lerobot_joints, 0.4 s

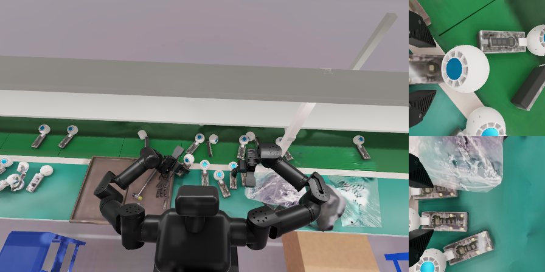R joints -65 -70 67 -115 13 -43 90, 363 -248 127, 9 0 -100, 2 100 0, 61. L joints -45 44 -48 -109 92 72 36, 456 95 27, 36 -27 -89, -62 -79 -1, 64. Camera -179 -20 1342, 55 -1 -83, 2 -100 2
{"right_j1.pos": -64.7, "right_j2.pos": -69.9, "right_j3.pos": 66.9, "right_j4.pos": -114.9, "right_j5.pos": 13.4, "right_j6.pos": -43.3, "right_j7.pos": 90.3, "right_grip.pos": 56, "left_j1.pos": -45.5, "left_j2.pos": 44.5, "left_j3.pos": -47.9, "left_j4.pos": -108.9, "left_j5.pos": 91.8, "left_j6.pos": 72.1, "left_j7.pos": 36.4, "left_grip.pos": 59}

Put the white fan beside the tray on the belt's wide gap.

{"right_j1.pos": -64.7, "right_j2.pos": -69.9, "right_j3.pos": 66.9, "right_j4.pos": -114.9, "right_j5.pos": 13.4, "right_j6.pos": -43.3, "right_j7.pos": 90.3, "right_grip.pos": 57, "left_j1.pos": -46.7, "left_j2.pos": 45.3, "left_j3.pos": -50.7, "left_j4.pos": -108.8, "left_j5.pos": 92.2, "left_j6.pos": 69.9, "left_j7.pos": 35.8, "left_grip.pos": 60}
